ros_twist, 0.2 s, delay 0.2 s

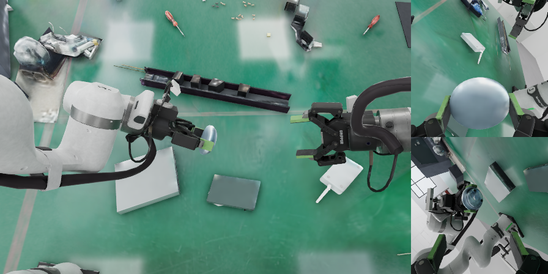R 415 -201 288, 0 90 -43, -51 -37 -78, 90. L 412 -4 216, -1 -93 -38, -69 -27 67, 80. Camera 120 -39 851, 43 6 -90, 15 -99 0

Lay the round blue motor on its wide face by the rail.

right_twist: {linear: {x: 0.019, y: 0.044, z: -0.032}, angular: {x: 0.26, y: 0.17, z: -0.04}}
right_gripper: {position: 0.090}
left_twist: {linear: {x: 0.020, y: -0.047, z: 0.022}, angular: {x: -0.27, y: 0.01, z: 0.01}}
left_gripper: {position: 0.039}
